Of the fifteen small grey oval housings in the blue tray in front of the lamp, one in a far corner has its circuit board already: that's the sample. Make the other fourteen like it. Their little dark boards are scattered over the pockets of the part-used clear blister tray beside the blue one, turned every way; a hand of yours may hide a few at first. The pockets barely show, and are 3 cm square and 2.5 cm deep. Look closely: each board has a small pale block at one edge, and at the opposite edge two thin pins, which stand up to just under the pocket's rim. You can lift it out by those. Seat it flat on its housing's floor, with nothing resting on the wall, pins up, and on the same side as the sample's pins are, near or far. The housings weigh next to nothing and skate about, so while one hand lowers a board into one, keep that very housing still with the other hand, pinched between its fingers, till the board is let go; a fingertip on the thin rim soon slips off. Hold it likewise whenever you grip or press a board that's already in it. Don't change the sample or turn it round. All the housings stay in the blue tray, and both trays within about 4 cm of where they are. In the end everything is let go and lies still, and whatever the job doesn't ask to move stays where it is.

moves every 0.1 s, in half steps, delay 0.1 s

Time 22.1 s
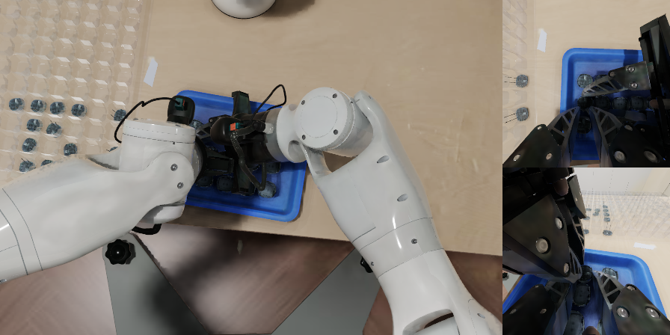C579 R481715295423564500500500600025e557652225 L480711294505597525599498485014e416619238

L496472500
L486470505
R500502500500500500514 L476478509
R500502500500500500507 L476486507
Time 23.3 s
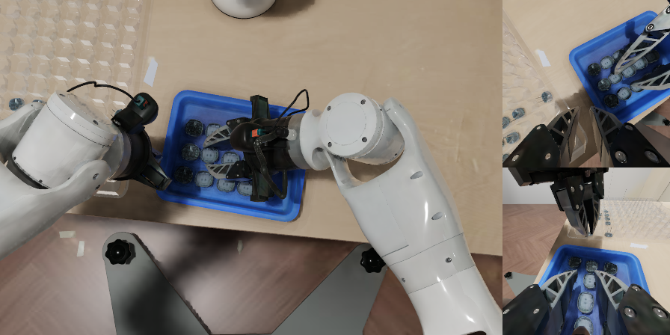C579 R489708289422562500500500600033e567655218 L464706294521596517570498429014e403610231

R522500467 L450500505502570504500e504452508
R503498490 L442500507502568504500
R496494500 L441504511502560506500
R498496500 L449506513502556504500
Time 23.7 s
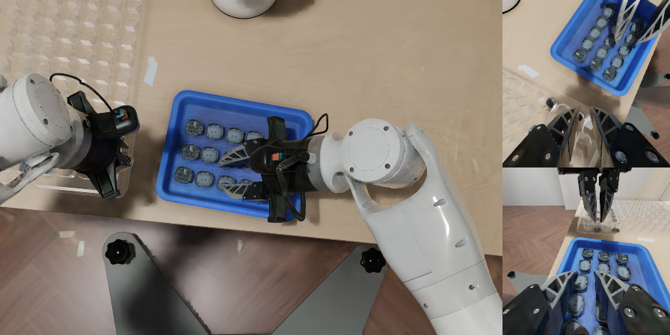C579 R493709285421562500500500600033e572657213 L455706294526596505526499403014e404604232

R498496500 L460506510502542502500
L466504510502526502500
L482502507502512502500
L490500507
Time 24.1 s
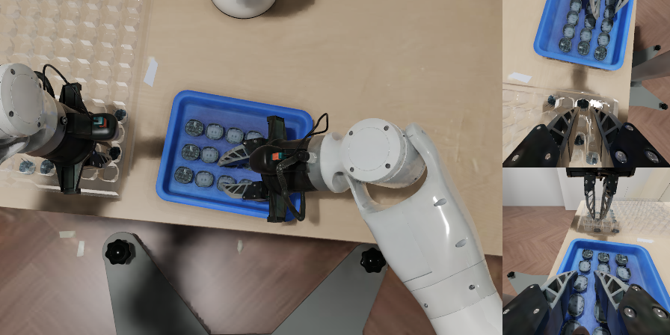C579 R492709285421561500500500600033e572657213 L450707295526596500503499400014e406602234

L496498504
L496498504
L496498504
L494498506
L496498504
hold
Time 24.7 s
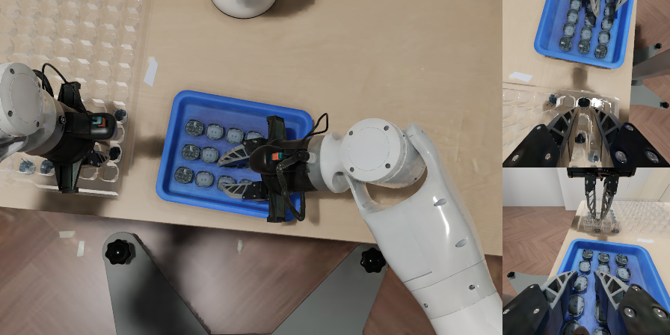C579 R492709285421561500500500600033e572658213 L450707295526597501503500400014e406603234

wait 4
R494502500 L500504500
R488504501 L500508500500502500500
R488506501 L500510500
R488508501 L504510500
R490506503 L504510498
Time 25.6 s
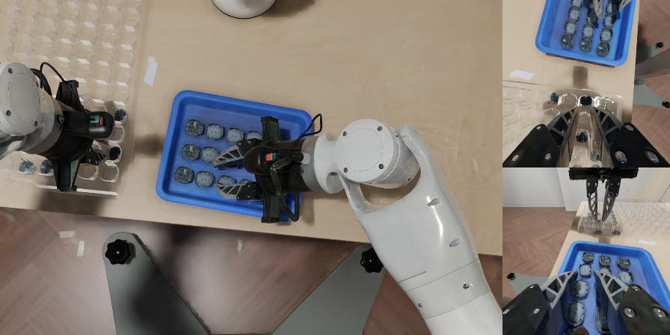C579 R490709285421561500500500600033e571658213 L449708296526597501503500400014e406603234

R490508503 L504510498
R492510502 L504510498
R490512501 L506512498
R492512500 L506510498
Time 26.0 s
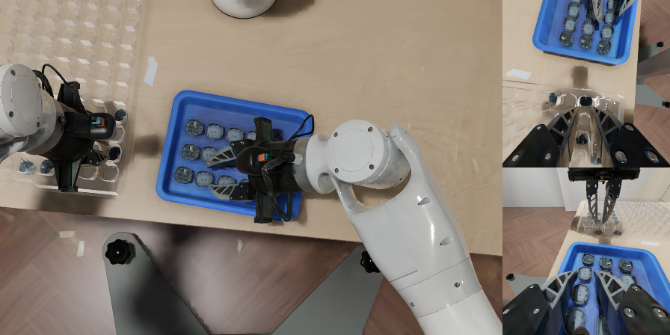C579 R487711285421561500500500600033e569658213 L449710296526597501502500400014e407604234

R494510500 L504512496
R496512502 L504516498
R498508502 L506512498
L506504496
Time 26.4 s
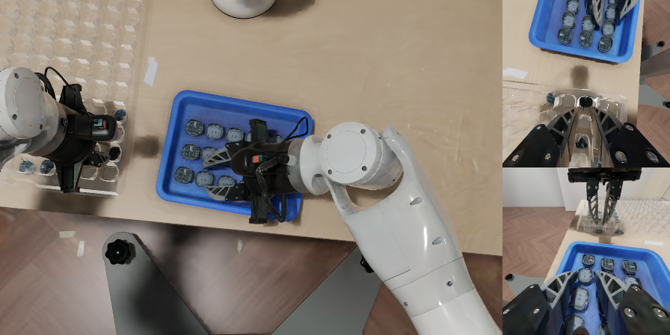C579 R486712285421561500500500600033e568658214 L449712296526597501502500400014e407605235

L504502498
L504502498
hold
L504502498
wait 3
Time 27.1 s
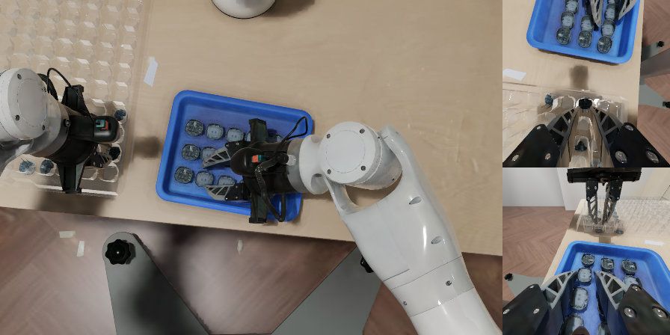C579 R486712285421561500500500600033e568658214 L450713296526597500502500400014e407605235

hold
R500506500 L500500500500502500492
R500512500498498500500 L500500500500502500492
R500512498
R500510498
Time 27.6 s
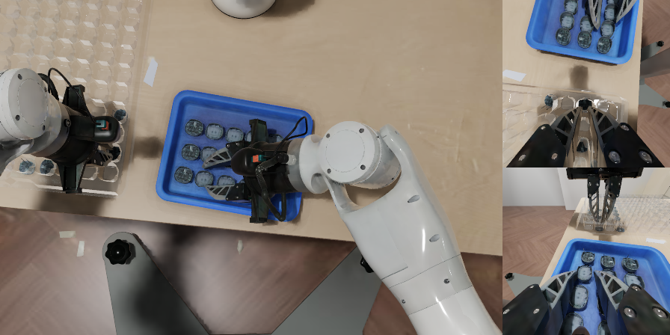C579 R486714285421561499499500600033e567658214 L450713296526597500502500400008e407605235

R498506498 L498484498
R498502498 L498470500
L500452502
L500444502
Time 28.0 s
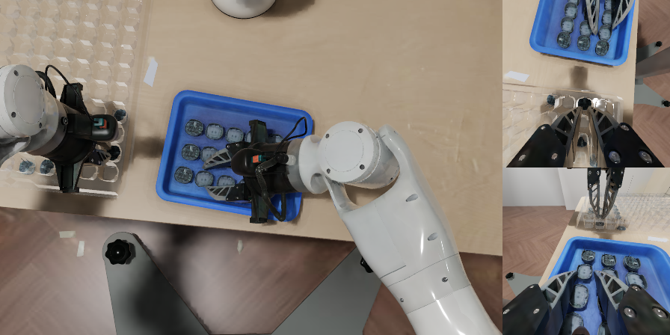C579 R486715285421561499499501600033e567658215 L450708295526597499501499400008e406603234

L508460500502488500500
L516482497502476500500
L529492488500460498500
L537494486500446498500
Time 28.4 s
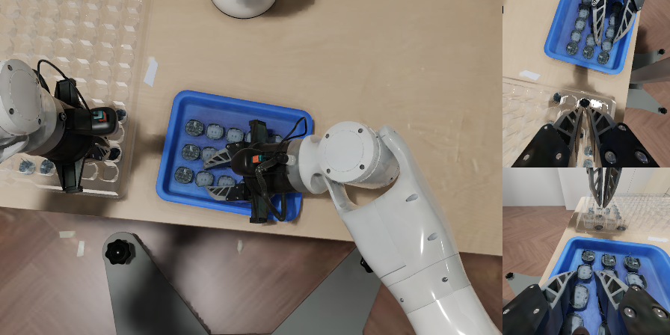C579 R486715285421561499499500600033e567658215 L452702295525597505521500402004e404600232

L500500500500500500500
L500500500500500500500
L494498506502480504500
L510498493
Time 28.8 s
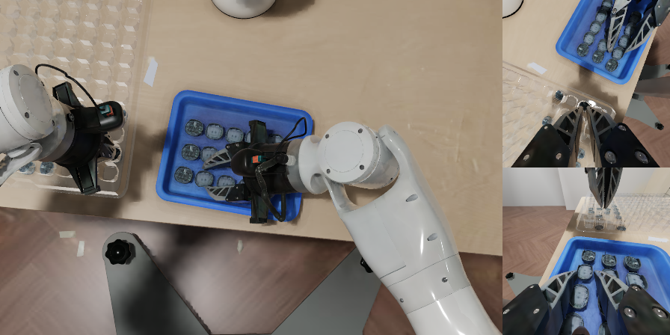C579 R486715285421561499499501600033e567658214 L454702294524597508531500405004e402601231

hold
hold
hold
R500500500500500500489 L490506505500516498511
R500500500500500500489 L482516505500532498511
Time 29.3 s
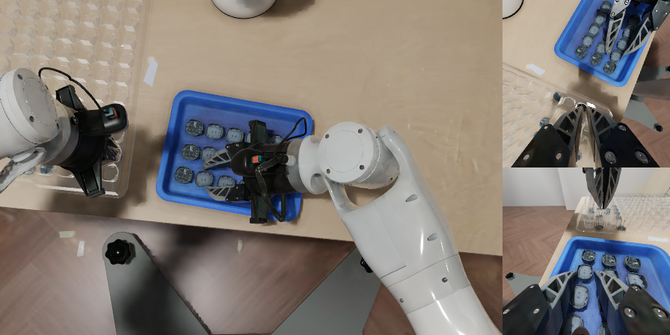C579 R486715285421561499499501600027e567658214 L454703294525597507526500403008e403602231

R500500500500500500494 L474524507500538500506
L476528507498538500500
L484520503498520500500
L494508500
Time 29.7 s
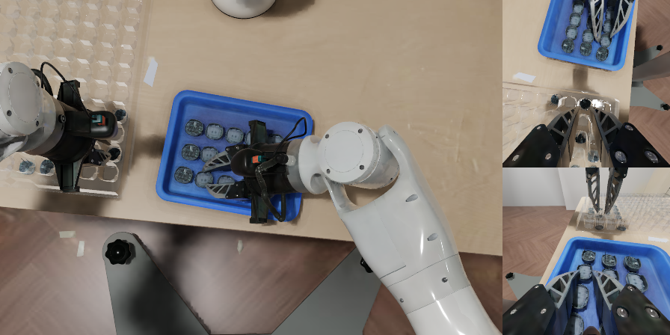C579 R486715285421561499499501600025e567658214 L450707296526596500503500400014e406602234

R500500500500500500507
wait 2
L502494532500518502500
L505490562500534502500
L506496582502536504500
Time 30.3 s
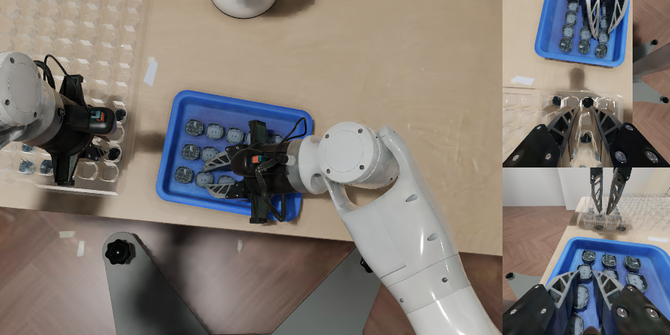C579 R486715285421561499499501600025e567658214 L451706301526596496489499401014e412605238

L502510582502536504500
L501510548502520502500
L497504516
L496500502
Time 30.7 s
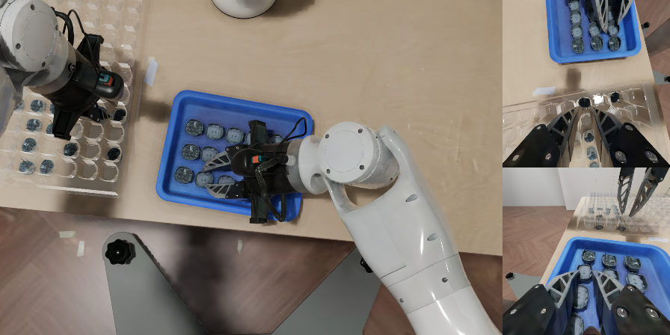C579 R486715285421561499499501600025e567658214 L451707311524597493473500404014e425610245

hold
hold
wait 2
L500506500
L500512500500502500500
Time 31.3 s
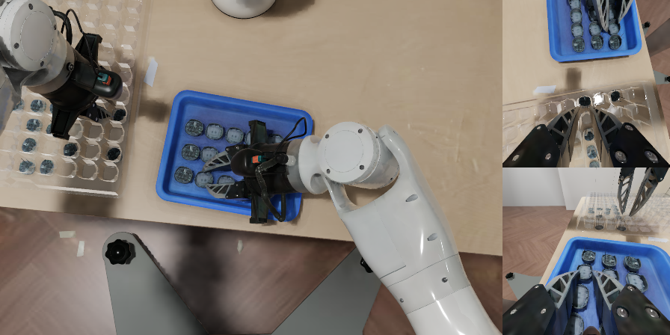C579 R486715285421561499499501600025e567658214 L451708311524597493473500404014e425610245

L502512502
L502512502
L500514500
L500512500
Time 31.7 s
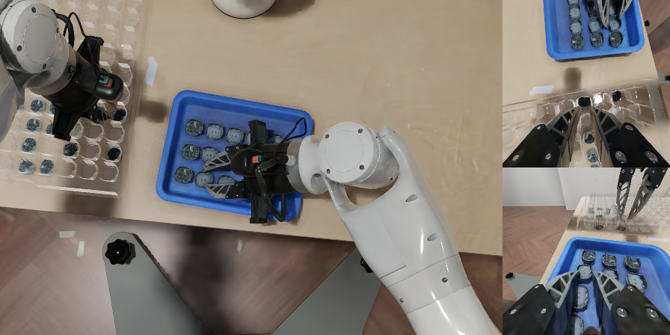C579 R486715285421561499499501600025e567658214 L451710311524597493472500404014e426612245

L500512502
L502512502
L502508502
hold
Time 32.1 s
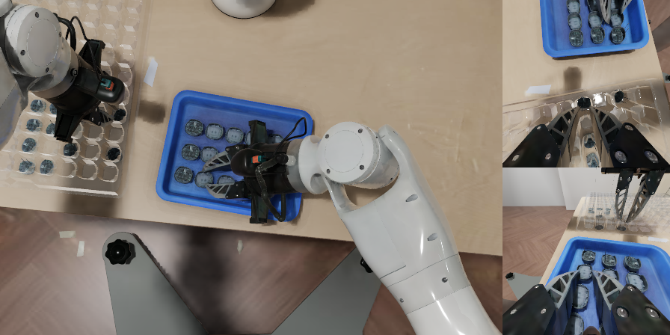C579 R486715285421561499499501600025e567658214 L451712311524597493472500404014e427613245

hold
hold
hold
L502500500500502500493
L502500500500502502493
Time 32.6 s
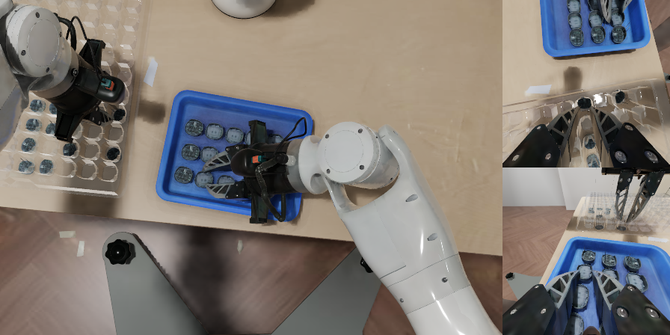C579 R486715285421561499499501600025e567658214 L451712311524597493472500404011e427613245

hold
hold
L500486500
L500470500
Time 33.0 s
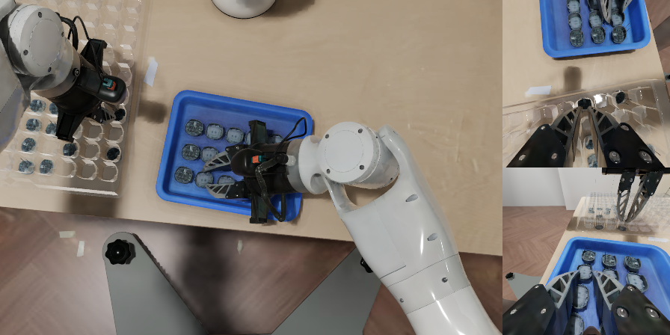C579 R486715285421561499499501600025e567658214 L451712311523597493471499404008e427612245

L496454502
L496446502
L504462496502488500500
L511480489502476498500
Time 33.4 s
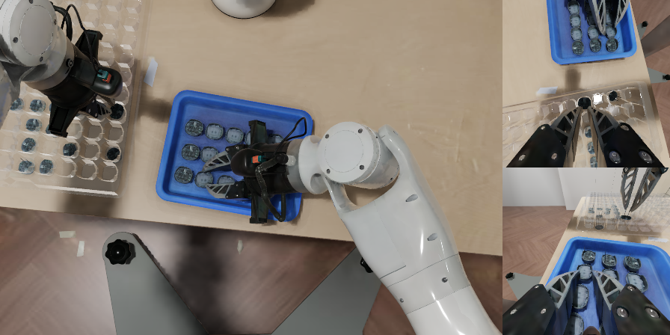C579 R486715285421561499499501600025e567658214 L451703311523597494476500403008e423607244

L523492477498458498500
L533494472498444498500
L540496464500438496500
L540498462500436496500e444514463
